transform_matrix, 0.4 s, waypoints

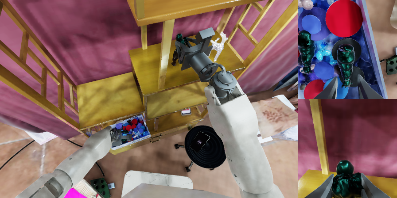R 588 -8 733, 85 53 -1, 53 -85 0, 36. L 363 301 63, 8 -5 -100, -99 -11 -7, 28. Base. Head 6 62. Camera 155 65 1099, 47 5 -88, 10 -99 0
right matrix: 0.013 0.527 0.850 0.588 0.005 -0.850 0.527 -0.008 1.000 -0.002 -0.014 0.733; gripper: 0.036
left matrix: 0.110 -0.991 0.078 0.363 -0.992 -0.114 -0.048 0.301 0.056 -0.072 -0.996 0.063; gripper: 0.028
base: 0.000 0.000 0.000
head: 0.103 1.081

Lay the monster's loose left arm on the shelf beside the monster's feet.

right matrix: 0.013 0.526 0.850 0.593 0.007 -0.850 0.526 -0.009 1.000 0.000 -0.015 0.729; gripper: 0.030
left matrix: 0.103 -0.991 0.091 0.363 -0.992 -0.109 -0.056 0.301 0.065 -0.084 -0.994 0.055
head: 0.103 1.082
